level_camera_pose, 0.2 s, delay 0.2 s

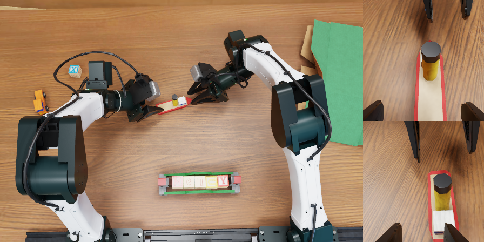R 22 814 357, -82 49 -29, -28 10 95, 30. L -85 818 346, 76 59 27, 30 4 -95, 58. Camera 882, -1 94 33, 100 1 0
R505704339418549471472510595030 L479705337576559527530504405058

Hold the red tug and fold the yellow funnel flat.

R503698342415547475471498596030 L479706335578558524529501404059
